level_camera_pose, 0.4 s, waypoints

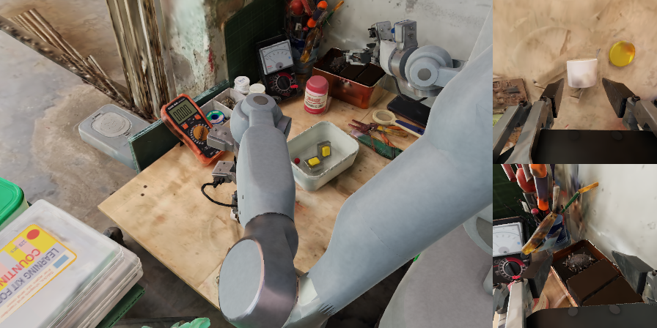R 288 701 1044, -33 41 85, 93 0 36, 81. L -13 838 601, -8 100 4, 37 -1 93, 52. Camera 864, -1 75 67, 100 1 0
R572675511467541585593500536081 L497710400492600504537499593052

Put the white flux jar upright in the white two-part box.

L494709401516599495537499593053
